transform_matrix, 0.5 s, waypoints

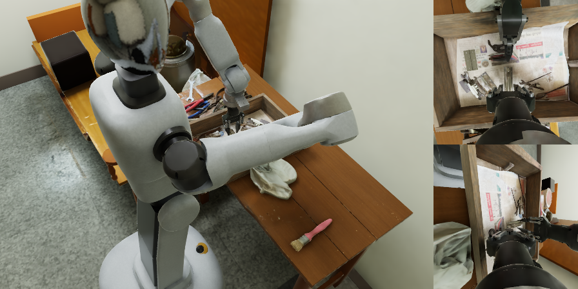R 381 62 48, 9 64 -77, 10 76 64, 0. L 393 152 21, 0 -1 -100, -99 13 -1, 37. Camera -206 -668 1130, 35 55 -76, 85 -53 0
right matrix: -0.991 0.097 0.090 0.381 0.132 0.761 0.636 0.062 -0.006 0.642 -0.767 0.048; gripper: 0.000
left matrix: -0.132 -0.991 0.004 0.393 -0.991 0.132 -0.012 0.152 0.011 -0.006 -1.000 0.021; gripper: 0.037

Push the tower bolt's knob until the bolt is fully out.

right matrix: -0.991 0.102 0.092 0.382 0.137 0.758 0.638 0.064 -0.005 0.644 -0.765 0.044
left matrix: -0.134 -0.991 0.000 0.392 -0.991 0.134 -0.007 0.155 0.007 -0.001 -1.000 0.019; gripper: 0.000
